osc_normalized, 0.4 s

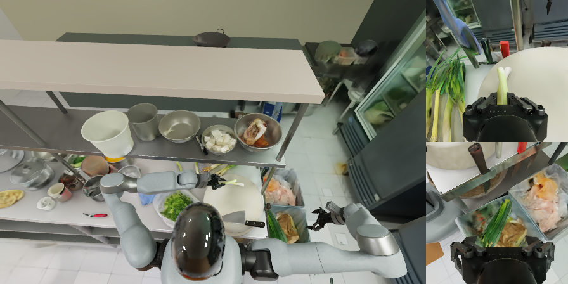R 269 -585 97, 20 32 -93, 84 -55 -1, 100. L 445 -94 169, 32 -70 -63, -95 -20 -25, 19. Camera -116 -41 1249, 63 3 -77, 5 -100 0

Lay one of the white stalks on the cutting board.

[0.000, 0.000, 0.000, 0.000, 0.000, 0.000, -0.99, -0.104, -0.246, -0.094, 0.166, -0.161, -0.200, 0.76]
